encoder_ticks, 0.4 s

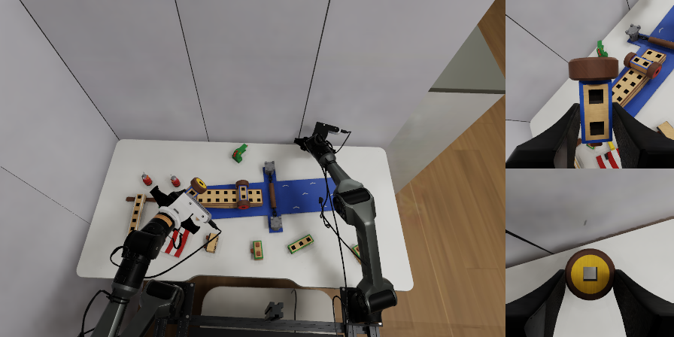R joints 18 143 -121 -28 47 50, 589 -198 69, 51 -17 -84, -32 -95 -1, 51. L joints -12 46 -42 -1 39 38, 249 242 309, 77 -21 -60, -55 -69 -47, 32. Camera -82 42 1089, 48 1 -88, 2 -100 0
2248,3673,668,1735,2583,2622,51,1912,2575,1569,2034,2491,2480,32

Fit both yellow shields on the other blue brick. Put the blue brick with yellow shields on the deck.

2342,3557,882,1695,2307,2431,38,1922,2581,1573,2007,2485,2471,17
